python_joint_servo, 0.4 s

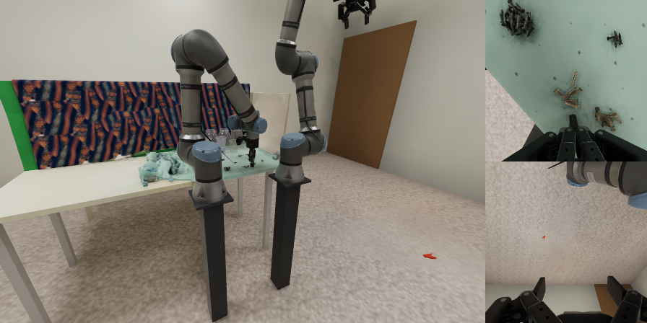R joints -85 -106 32 -12 -61 89, -46 -485 715, 9 -47 -88, 99 11 5, 88. L joints 14 -87 138 -141 -90 -130, 215 -109 20, 0 0 -100, 81 -59 0, 0. Camera -757 422 445, 85 -41 -34, -43 -90 0
right.servo_j([-1.482, -1.858, 0.554, -0.214, -1.071, 1.549])
right.gripper.move(0.088)
left.servo_j([0.236, -1.511, 2.410, -2.469, -1.576, -2.277])
left.gripper.move(0.000)

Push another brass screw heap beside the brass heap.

left.servo_j([0.325, -1.529, 2.448, -2.487, -1.576, -2.188])
